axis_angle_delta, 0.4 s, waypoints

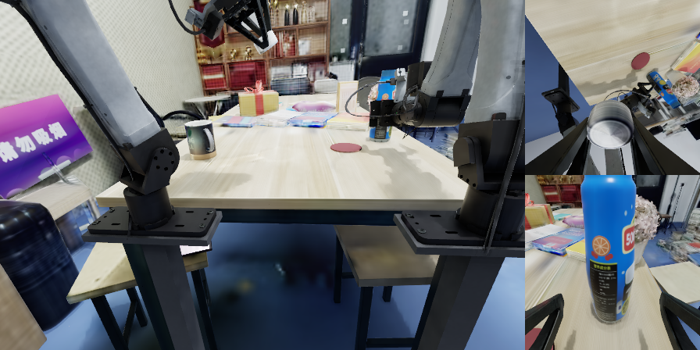R 426 -257 95, 98 -1 -18, -1 -100 0, 96. L 202 72 287, 22 -46 -86, 94 -12 31, 41. Camera -314 14 231, 91 13 -40, 12 -99 -6

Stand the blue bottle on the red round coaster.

right position: 5.6 -0.2 -1.3; rotation: 0.72 0.27 0.64 0.1; gripper: 9.6
left position: 0.0 0.0 0.0; rotation: -0.57 0.80 -0.17 0.1; gripper: 0.0
